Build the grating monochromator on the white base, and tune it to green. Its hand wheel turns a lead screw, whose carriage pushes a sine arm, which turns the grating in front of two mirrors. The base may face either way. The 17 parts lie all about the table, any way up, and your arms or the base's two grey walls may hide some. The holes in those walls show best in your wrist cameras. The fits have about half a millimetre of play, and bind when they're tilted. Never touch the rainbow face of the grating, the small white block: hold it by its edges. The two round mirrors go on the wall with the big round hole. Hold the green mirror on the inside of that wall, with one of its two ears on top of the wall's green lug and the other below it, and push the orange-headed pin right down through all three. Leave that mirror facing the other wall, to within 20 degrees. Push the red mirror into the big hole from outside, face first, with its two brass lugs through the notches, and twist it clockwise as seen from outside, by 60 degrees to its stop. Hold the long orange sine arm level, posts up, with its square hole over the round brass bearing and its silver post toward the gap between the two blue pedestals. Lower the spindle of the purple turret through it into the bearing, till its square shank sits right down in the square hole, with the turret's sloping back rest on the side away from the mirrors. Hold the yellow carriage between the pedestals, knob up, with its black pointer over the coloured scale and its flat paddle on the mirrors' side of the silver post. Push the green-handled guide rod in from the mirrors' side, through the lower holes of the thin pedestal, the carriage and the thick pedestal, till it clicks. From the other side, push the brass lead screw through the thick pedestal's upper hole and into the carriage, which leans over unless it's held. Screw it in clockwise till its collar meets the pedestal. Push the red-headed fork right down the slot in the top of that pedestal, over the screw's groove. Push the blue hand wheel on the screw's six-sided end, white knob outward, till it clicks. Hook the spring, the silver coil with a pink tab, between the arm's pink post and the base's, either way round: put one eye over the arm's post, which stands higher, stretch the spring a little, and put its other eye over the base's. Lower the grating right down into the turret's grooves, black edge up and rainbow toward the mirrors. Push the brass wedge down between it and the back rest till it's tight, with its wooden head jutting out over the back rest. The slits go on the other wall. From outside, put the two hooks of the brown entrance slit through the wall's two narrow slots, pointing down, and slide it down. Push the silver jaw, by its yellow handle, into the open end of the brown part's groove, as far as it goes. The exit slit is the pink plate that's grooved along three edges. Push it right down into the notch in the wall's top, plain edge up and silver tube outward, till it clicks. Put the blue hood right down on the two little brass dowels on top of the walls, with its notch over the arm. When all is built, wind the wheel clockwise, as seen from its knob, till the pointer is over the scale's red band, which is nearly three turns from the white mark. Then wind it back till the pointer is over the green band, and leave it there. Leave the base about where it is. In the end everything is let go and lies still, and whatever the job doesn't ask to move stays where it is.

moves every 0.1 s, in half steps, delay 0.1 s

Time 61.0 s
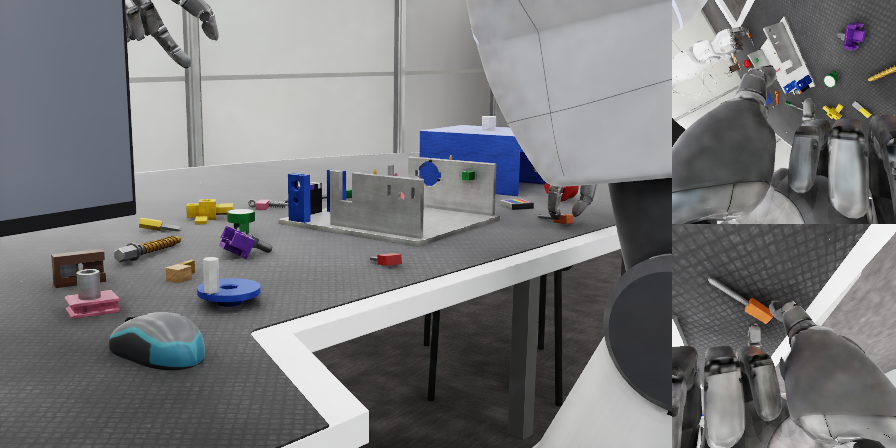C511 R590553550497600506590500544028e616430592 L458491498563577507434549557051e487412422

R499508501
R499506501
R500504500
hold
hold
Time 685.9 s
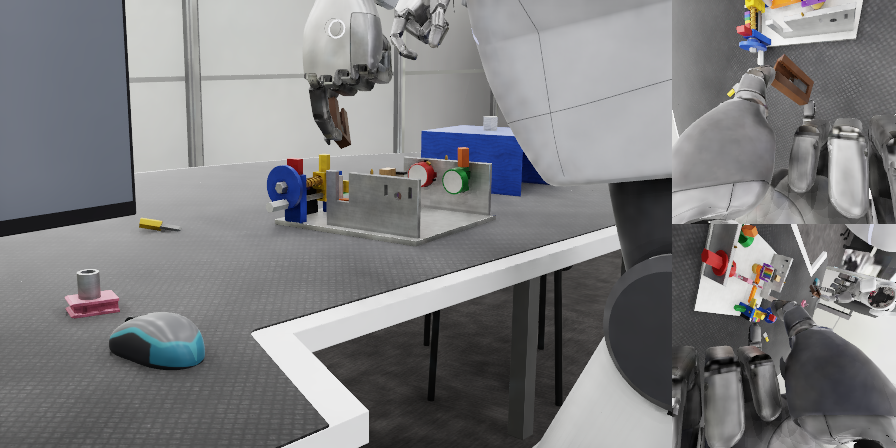C511 R535490600507575434572451452029e621419589 L501510507518571568510567427053e510385461

hold
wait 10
L504502504501500496490e494504500
L518508518504498490490e480514500
L537516540509494480490e460528500
L552520555514488469490e442546498
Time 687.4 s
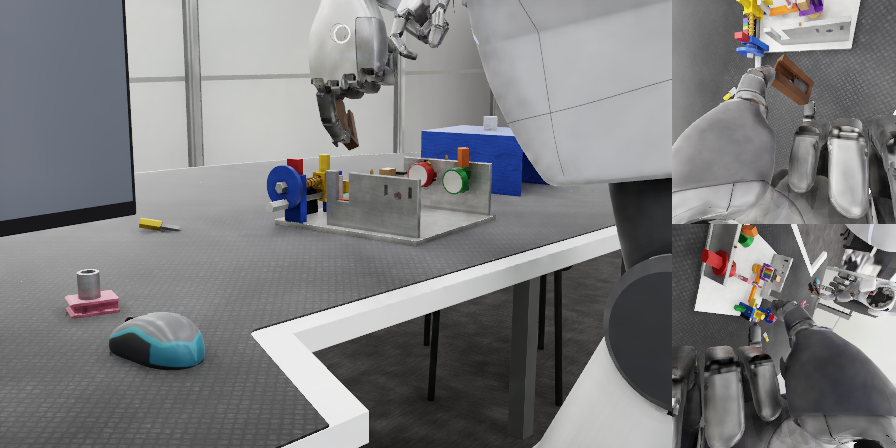C511 R535490600507575434572451452029e621419589 L504511510521568570515568429053e506388461

L563518570517482460490e431562493
L566512584520476452490e424578488
L559506591523470446490e422592481
L542496593523460444490e427604471
L514488591521452439490e434612459
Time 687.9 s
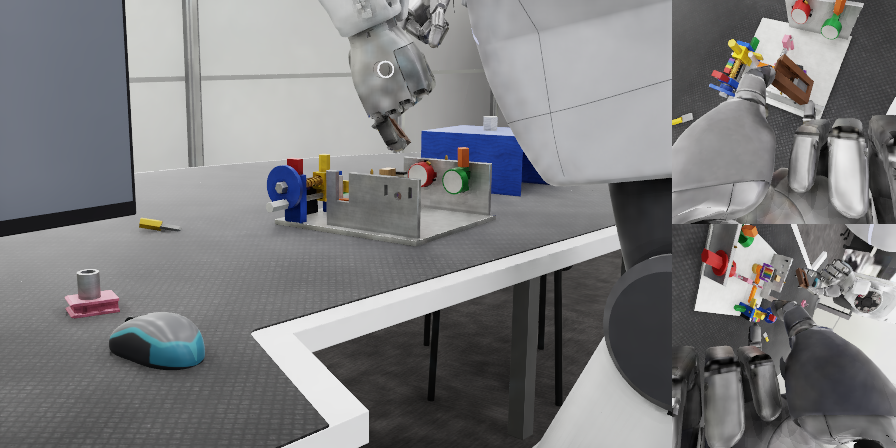C511 R535490600507575434572451452029e621419589 L519514531527543586558564450053e488407457

L478486583521444439490e446618446
L439490569517436441490e459618433
L401500545514432443490e475612424
L367514517511430449490e490600417
L343528487507428456490e505586414
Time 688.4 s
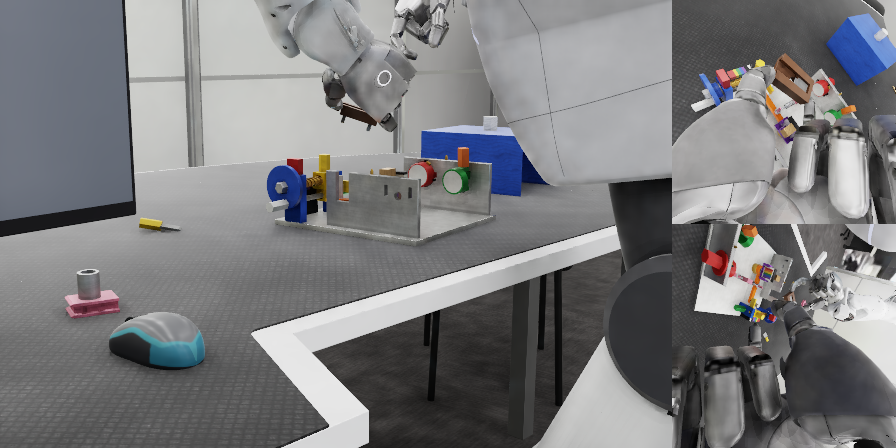C511 R535490600507575434572451452029e621419589 L503513548490521597597525505053e477436442

L332540453506428463490e513570414
L333548426503432469490e522552417
L343548408500438475490e524536425
L365544401499446482490e524524434
L390534406497456489490e523514446
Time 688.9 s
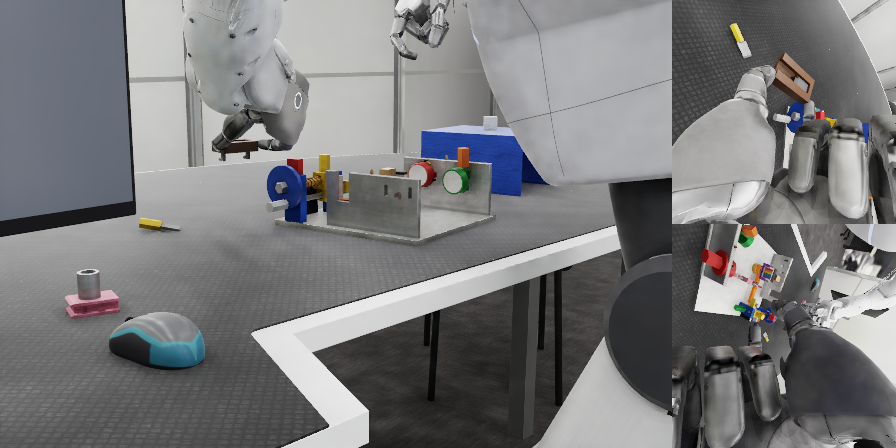C511 R535490600507575434572451452029e621419589 L461524531441529576578497562053e481452421

L421524423499468493490e519506462
L453514453500482497490e510502479
L483506483e504500493
L497500497
hold
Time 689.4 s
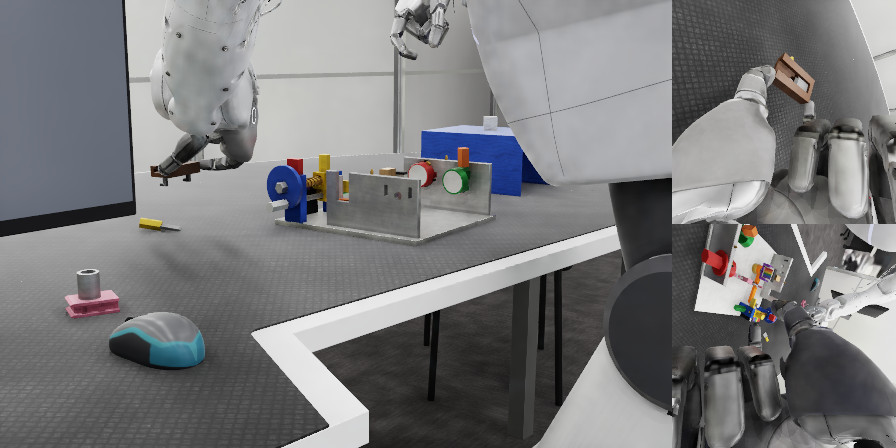C511 R535490600507575434572451452029e621419589 L447528517429532563564494576053e484454414

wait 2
L500510500
L500524500
L500530500
L501528501
L501526501
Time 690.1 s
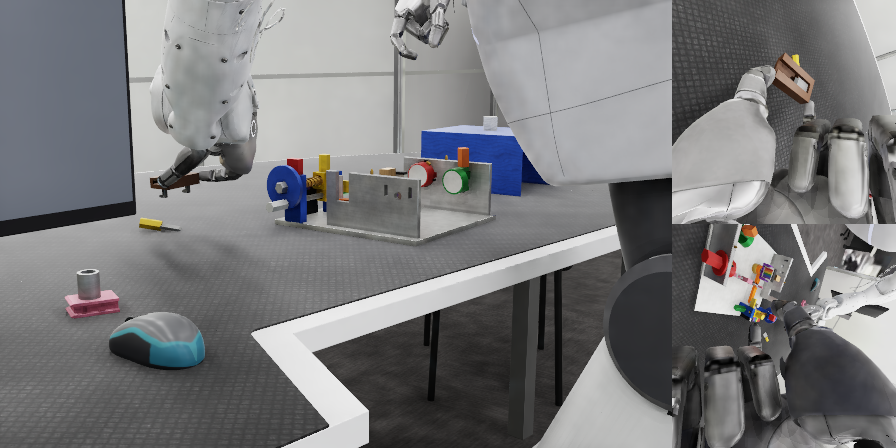C511 R535490600507575434572451452029e621419589 L447533517429532562564494577053e483455416

L501516501e506522497
L501514501e509524494
L501524496
L501520499
L501516501
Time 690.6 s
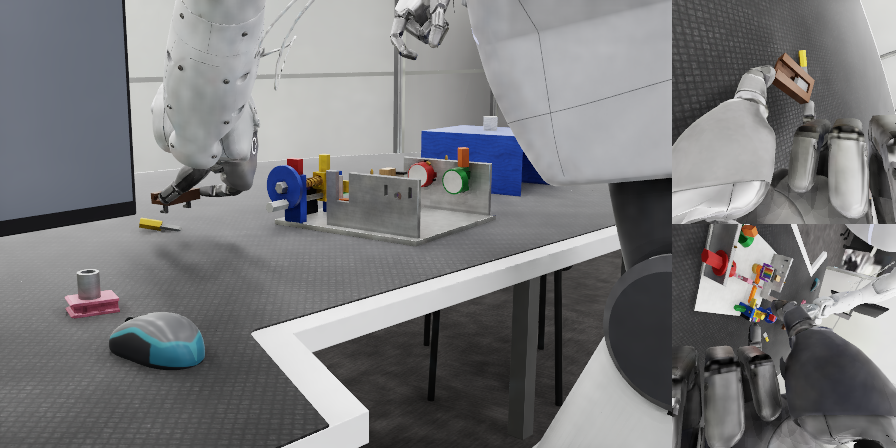C511 R535490600507575434572451452029e621419589 L447538517429532562564494577053e484460417

L501516501
L501514501e508522497
L500512500e510524493
L503514497
L501510501
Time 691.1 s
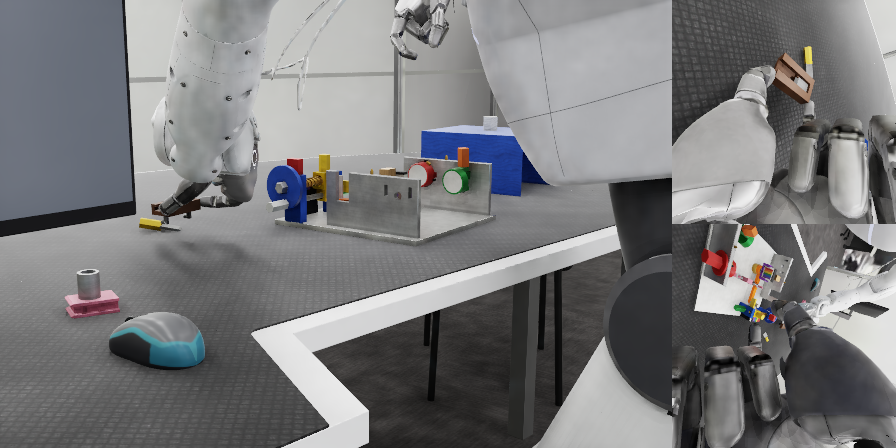C511 R535490600507575434572451452029e621419589 L447541517429532562564494577053e485464417

L501510501
L500508500
L500506500e509516494
L501506501e510520493
L501512499
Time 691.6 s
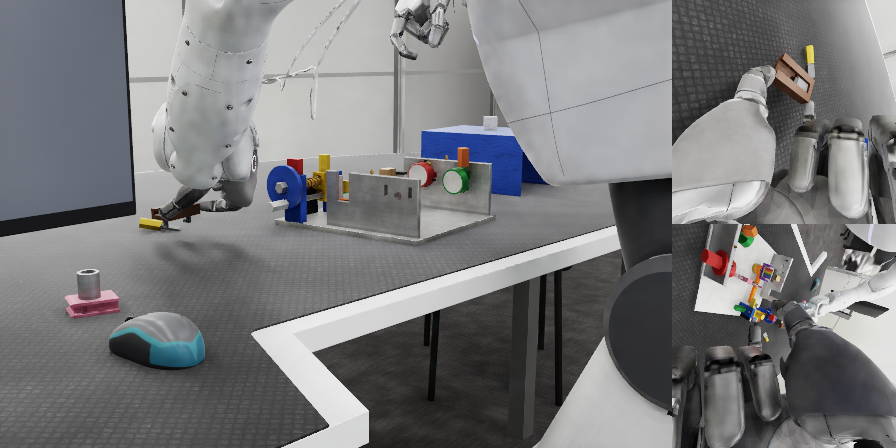C511 R535490600507575434572451452029e621419589 L447543517429532562564494577053e486466417

L500510500
L501508501
L503510500
L503510500e510518496
L500508500e511520494
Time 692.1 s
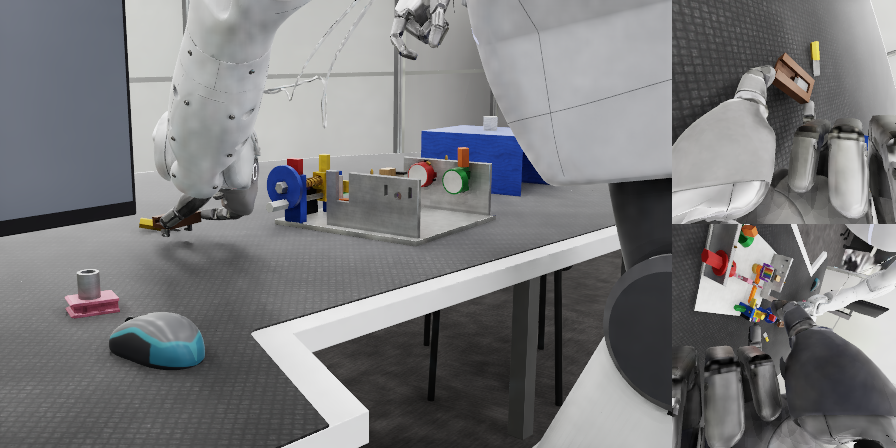C511 R535490600507575434572451452029e621419589 L447546517429532562564494576053e486468417

L501510499
L501504501
hold
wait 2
L500504500
L501508499
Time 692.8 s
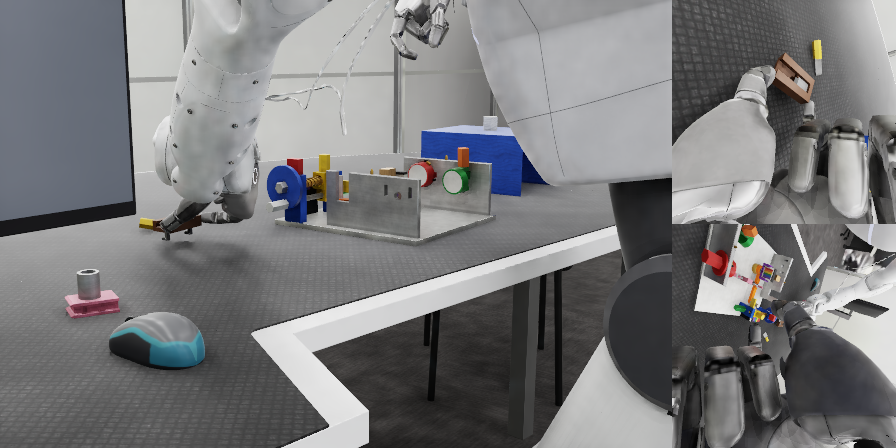C511 R535490600507575434572451452029e621419589 L447547517429532562564494577053e488470417

L503508500
L501508499497502500490
L500506500
L500506500e510516496
L503508500e513520493
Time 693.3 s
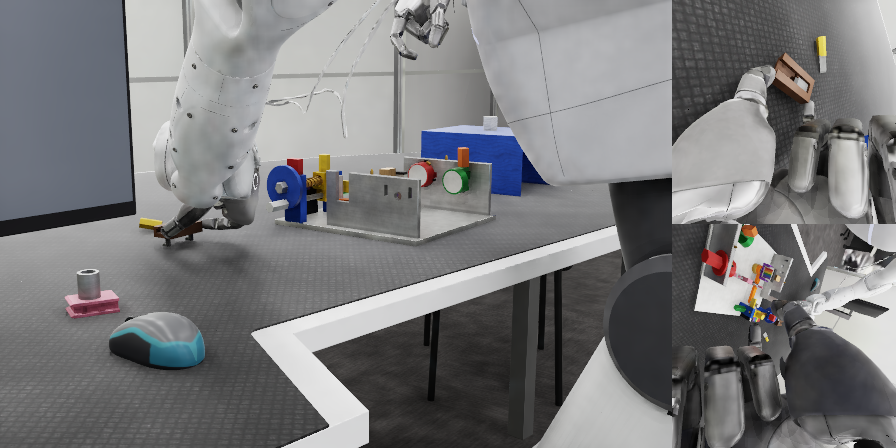C511 R535490600507575434572451452029e621419589 L447549517429532563565495576053e488471417

L503512497
L501508499
L501506499
L501504499
L501504499
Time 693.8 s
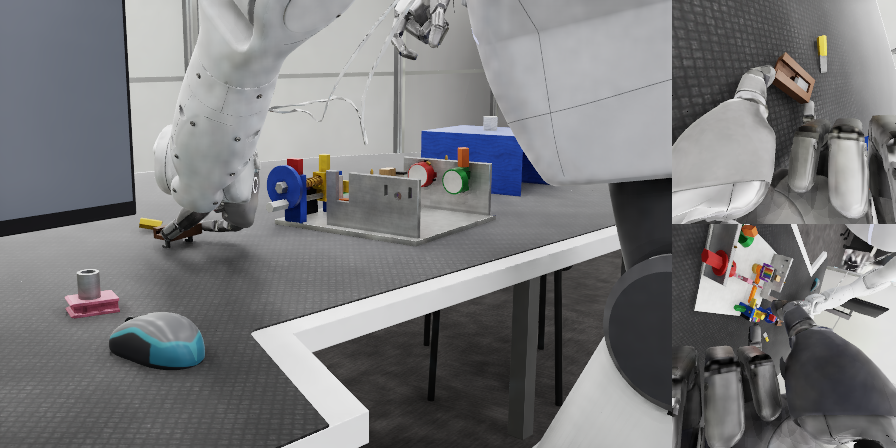C511 R535490600507575434572451452029e621419589 L447550517429532563565494576053e489474417

L501504499
L501504499
L501504499
L501504499
L501504499
L501504499
L501504499
L503504497
L503504497
L501504499
L501504499497500500520
L501504499497500500520
L501502499499500499513
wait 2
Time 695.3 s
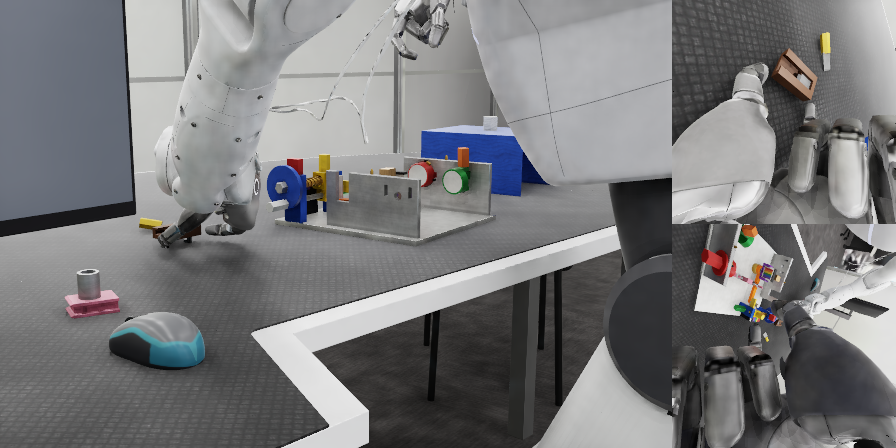C511 R535490600507575434572451452029e621419589 L448551517429533562565495576067e490474417

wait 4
L509496492
L517492486
L518492482
L513494487
L510488490
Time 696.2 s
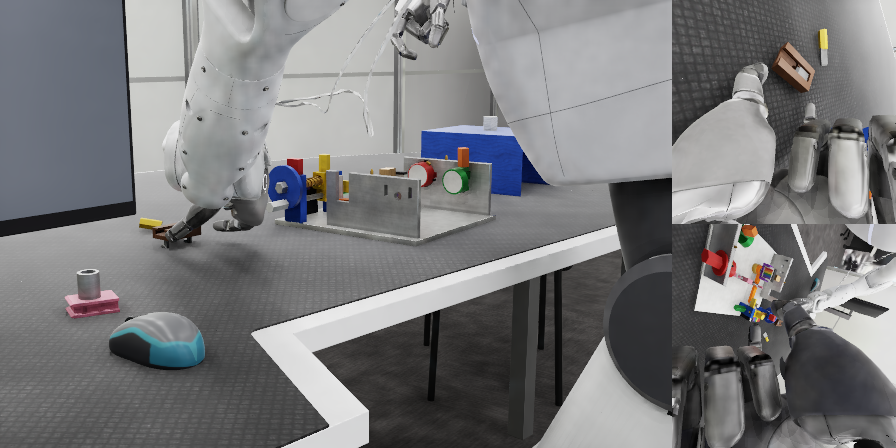C511 R535490600507575434572451452029e621419589 L451549515429533563565495576067e490472414

L511480492
L513478490e509492477
L513478490e510492479
L514480489
L511476492
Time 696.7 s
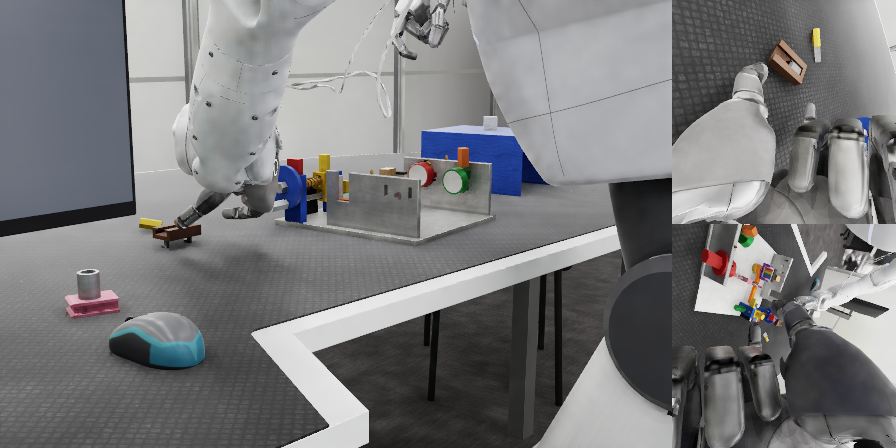C511 R535490600507575434572451452029e621419589 L454543513429533563565495576067e491469409

L506486494500502503500
L504486499
L508478503499504501500
L507474504
L507472504499504501500
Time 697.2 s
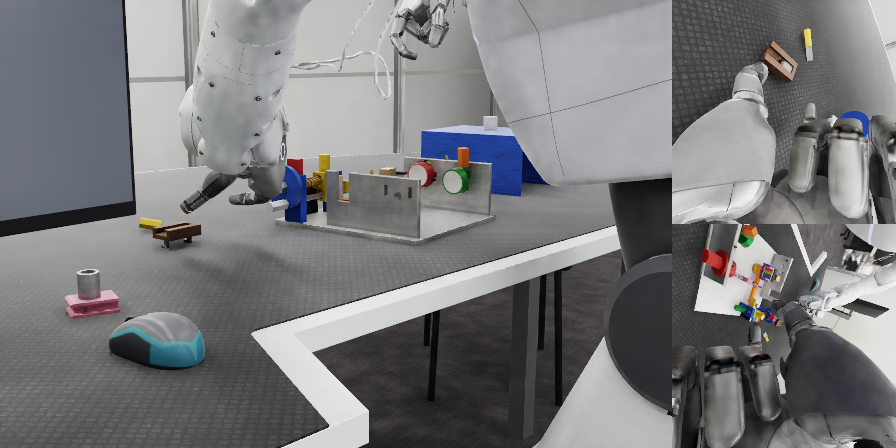C511 R535490600507575434572451452029e621419589 L457538512430533564566496575067e491465407

L507474504
L507474504499504501500
L508474506497504503500
L507478504499504501500
L510480504500506503500
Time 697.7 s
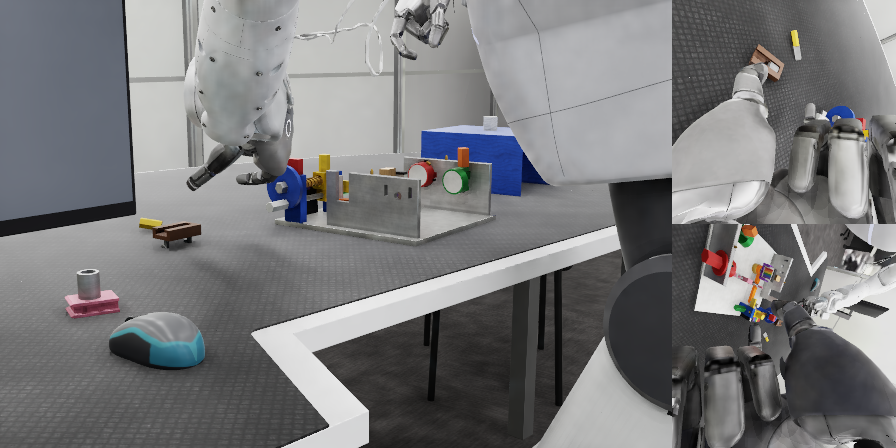C511 R535490600507575434572451452029e621419589 L459531514432533566569498572067e491461405

L514480509499508504500
L516478510496508504500
L516478510497508503500
L516480510499508504500e506502494
L517480509497508506500e506502494
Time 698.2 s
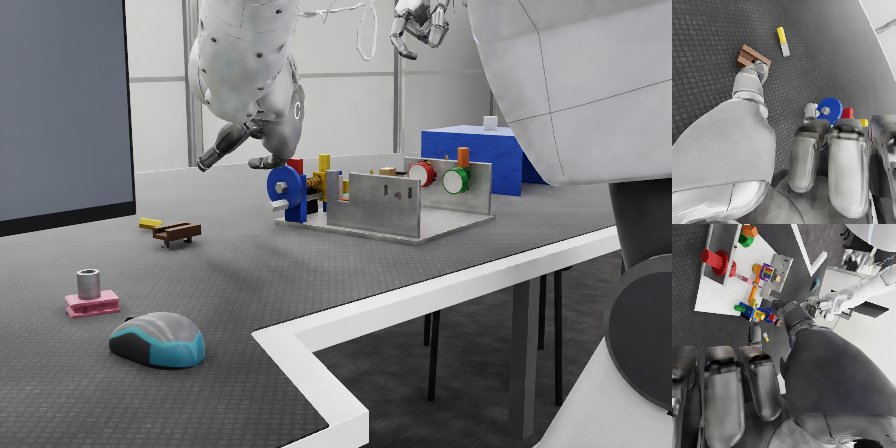C511 R535490600507575434572451452029e621419589 L462525516436532570574502567067e491459404

L518484507497508503500
L511484506499506501500
L514486509499506504500
L518486510497510506500
L520484511497510506500
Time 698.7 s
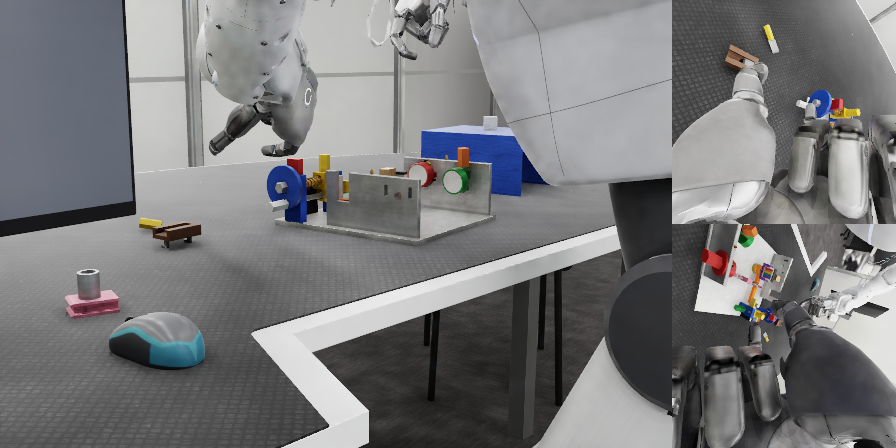C511 R535490600507575434572451452029e621419589 L467521518440532573579506562067e491459403

L520484511497510506500
L521484510497512506500
L520484511497510506500
L513490507499506504500
L514492509499508504500
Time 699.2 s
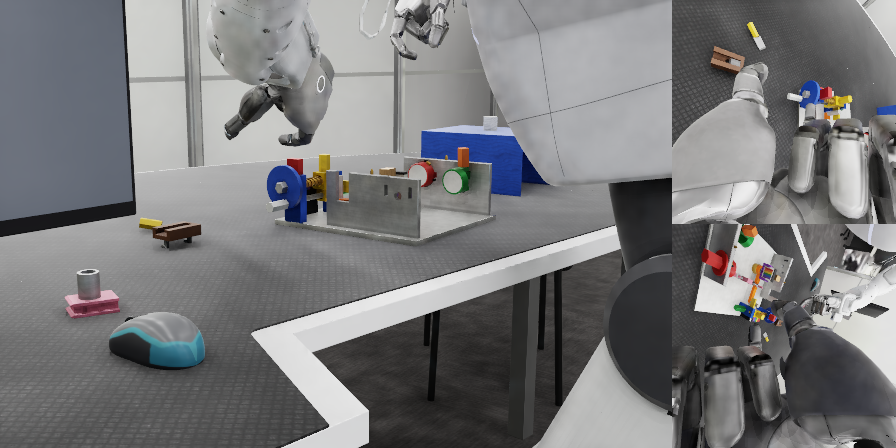C511 R535490600507575434572451452029e621419589 L472517521446531578584511554067e491459404

L521490510496512507500
L523486511497512508500
L523486511499512507500
L523488511497512506500
L514492509497508506500
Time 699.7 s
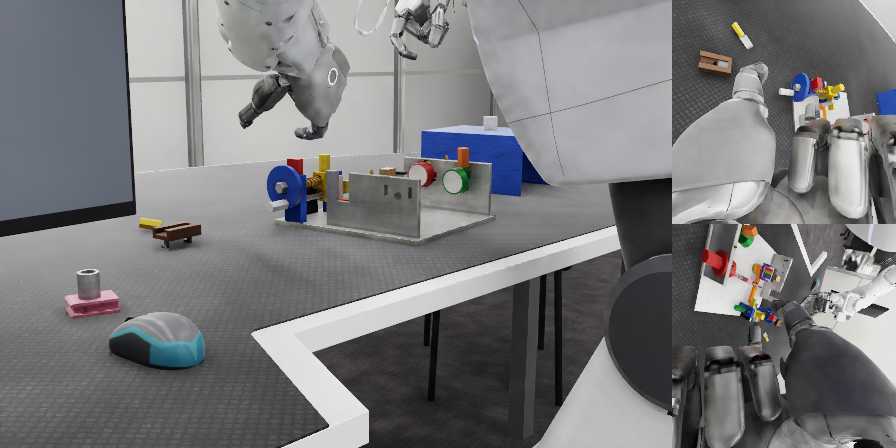C511 R535490600507575434572451452029e621419589 L477514524452530582588517545067e491459404

L516492507499510507500
L523492509497514508500
L524490510497514508500
L525490511497514508500
L518492510497510506500
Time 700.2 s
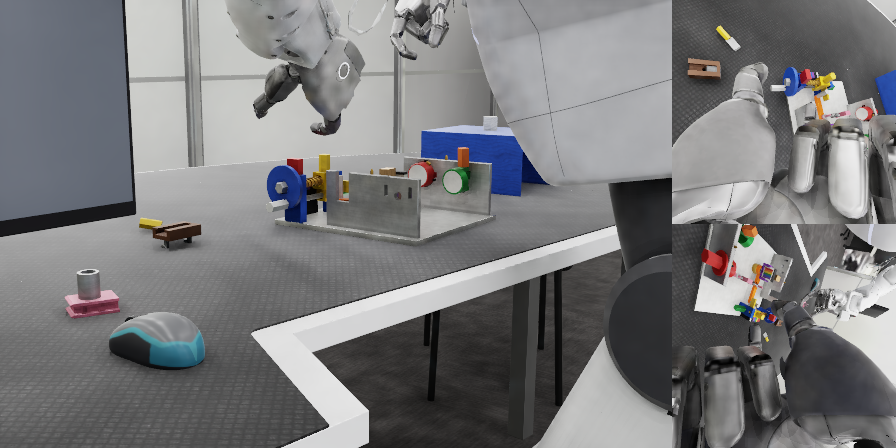C511 R535490600507575434572451452029e621419589 L483512526459529586591525534067e490460406

L518492510499512507500
L524490510499514510500
L525490509497516511500
L524492510496516510500
L524492510497516511500
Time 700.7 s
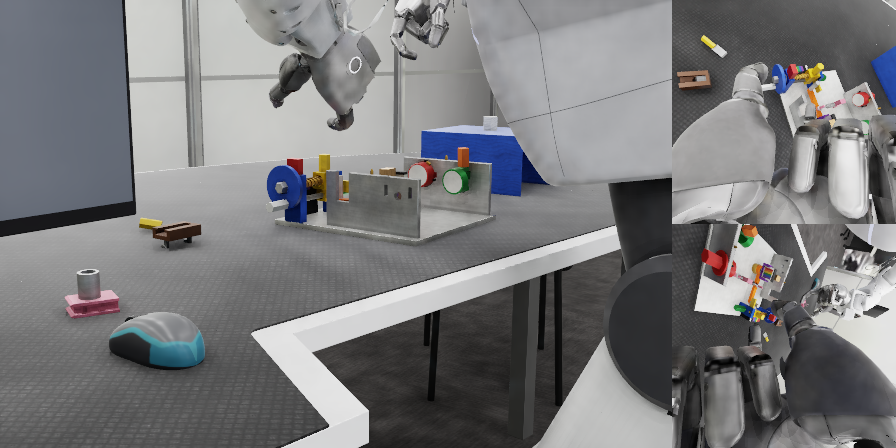C511 R535490600507575434572451452029e621419589 L489509529468529590592533522067e489461408

L525492509499518513500
L527494507499518513500
L520496506497512508500
L518496507497514511500
L524494507497520514500
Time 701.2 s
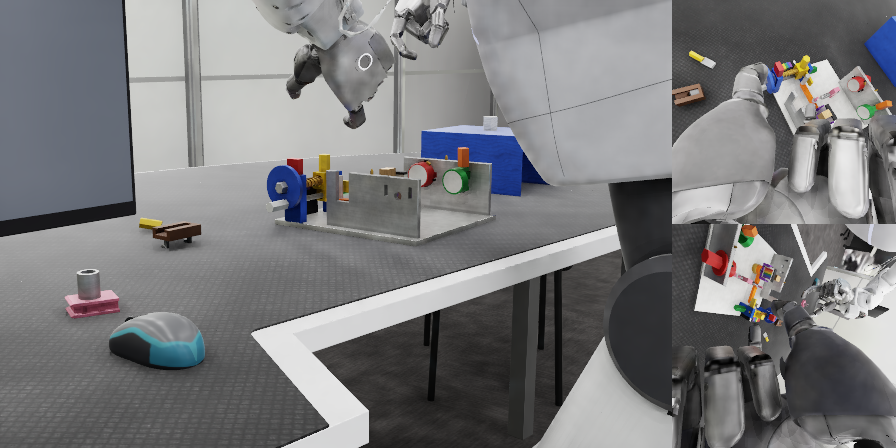C511 R535490600507575434572451452029e621419589 L495508531478528594590543508067e488462410

L524494507497520514500e489490514
L513496504499510507500e490486510
L510494504500510508500
L517498503499516513500
L518496504499518513500
